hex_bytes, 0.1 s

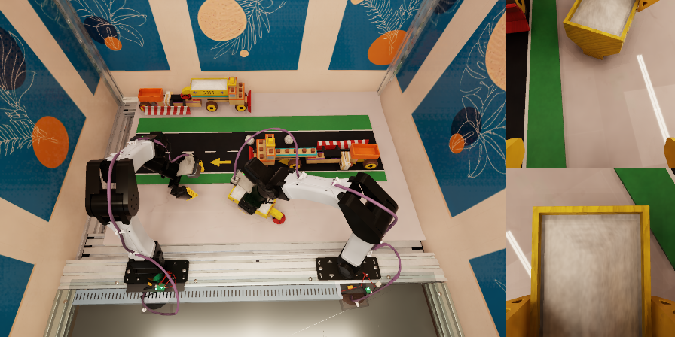R -15 889 400, -39 89 22, 50 0 87, 72. L -194 865 447, 74 66 -9, -12 0 -99, 92. Camera 943, 0 87 50, 100 0 0

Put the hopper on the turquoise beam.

83781179E8068047F6ABA800800800800800800000
